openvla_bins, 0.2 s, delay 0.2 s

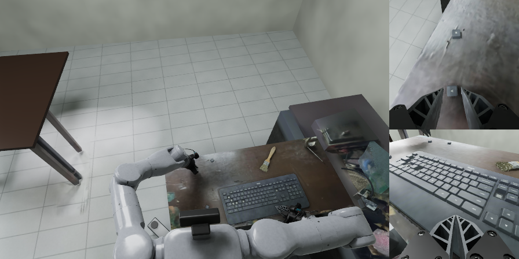R 435 411 1206, -55 -15 82, 72 -58 38, 0. L 2 221 1346, 38 33 87, 54 68 -49, 25. Camera 1266, -3 -57 -82

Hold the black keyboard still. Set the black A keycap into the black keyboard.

130 132 130 124 132 125 0 128 130 132 128 126 126 84
